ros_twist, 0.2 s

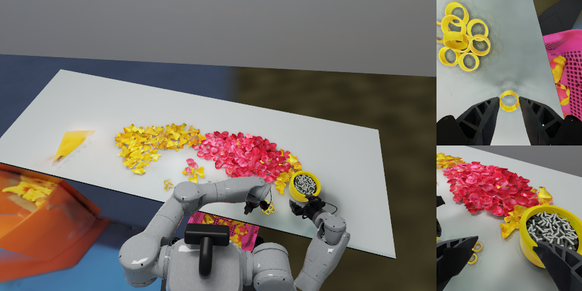R 352 -413 153, 75 30 -60, 36 -93 -1, 79. L 342 -193 33, 0 0 -100, -87 49 0, 23. Camera -116 -28 1301, 55 1 -84, 6 -100 2

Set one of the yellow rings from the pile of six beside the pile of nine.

right_twist: {linear: {x: 0.000, y: 0.000, z: 0.000}, angular: {x: 0.00, y: 0.00, z: 0.00}}
right_gripper: {position: 0.079}
left_twist: {linear: {x: -0.006, y: -0.024, z: -0.011}, angular: {x: -0.01, y: -0.02, z: -0.04}}
left_gripper: {position: 0.013}
